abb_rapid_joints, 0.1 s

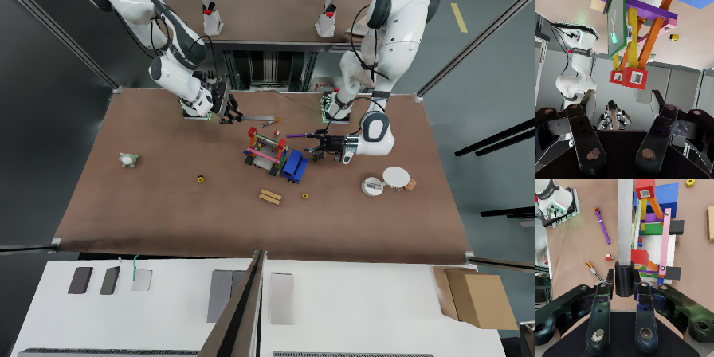R joints 54 -19 -16 -133 37 129 -50, 355 -121 385, -10 61 -79, 91 -27 -32, 24. L joints -46 5 39 -130 -76 96 -57, 441 212 309, -22 -91 -34, 97 -16 -18, 62. Camera 877 25 1053, -31 0 -95, -2 100 0
T_ROB_R: MoveAbsJ [53.8,-19.1,-16.1,-132.8,36.7,128.8,-49.5], vmax, fine, tool0;
T_ROB_R: g_MoveTo 24.2;
T_ROB_L: MoveAbsJ [-46.3,5.1,39.2,-129.8,-76.1,96.2,-57.0], vmax, fine, tool0;
T_ROB_L: g_MoveTo 61.7;

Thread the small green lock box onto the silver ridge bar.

T_ROB_R: MoveAbsJ [49.9,-25.4,-12.0,-137.9,24.4,125.4,-41.5], vmax, fine, tool0;
T_ROB_R: g_MoveTo 0.0;
T_ROB_L: MoveAbsJ [-44.3,10.2,40.0,-126.9,-69.7,92.4,-48.9], vmax, fine, tool0;
